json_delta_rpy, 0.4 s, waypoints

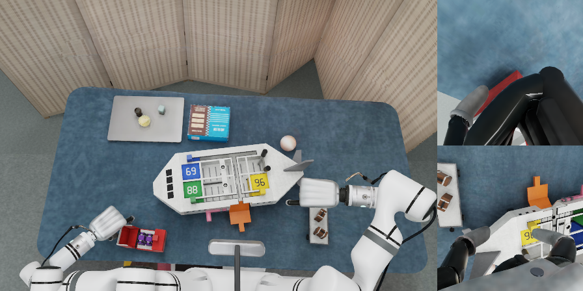R 261 -199 279, -1 26 -97, -2 97 26, 53, tips 2 91 131, -7 136 148, -14 80 85, -30 80 74, -46 82 67. L 205 383 60, -6 -30 -95, 71 -68 17, 53, tips 10 88 132, 27 134 147, 22 86 74, 40 82 70, 57 84 61. Camera -16 50 1337, 40 0 -92, 3 -100 1

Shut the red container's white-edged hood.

{"right": {"position": {"x": 0.1, "y": 0.1, "z": 0.1}, "grip": 0.60, "thumb": {"thumb_x": 0.0, "thumb_y": 0.7, "thumb_z": -0.7}, "index": {"index_x": 0.0, "index_y": -0.2, "index_z": 0.0}}, "left": {"position": {"x": -0.4, "y": -10.9, "z": 5.7}, "rotation": {"roll": 0.0, "pitch": -0.1, "yaw": -0.1}, "grip": 0.62, "thumb": {"thumb_x": -0.1, "thumb_y": 0.8, "thumb_z": -0.7}, "index": {"index_x": 0.0, "index_y": -0.2, "index_z": 0.0}, "ring": {"ring_x": 0.1, "ring_y": 0.0, "ring_z": 0.1}, "little": {"little_x": 0.1, "little_y": 0.0, "little_z": 0.1}}}
